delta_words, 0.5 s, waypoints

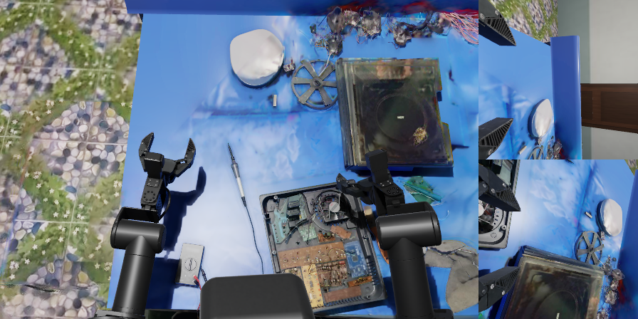R 325 1204 416, -18 76 63, 95 -3 30, 91. L -205 1181 527, 15 24 96, 99 2 -16, 108. Camera 1351, -1 94 35, 100 1 0

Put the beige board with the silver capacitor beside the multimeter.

R left 36 up 2 near 70 tipnear 9 ccw 4 tipright 4 close 17
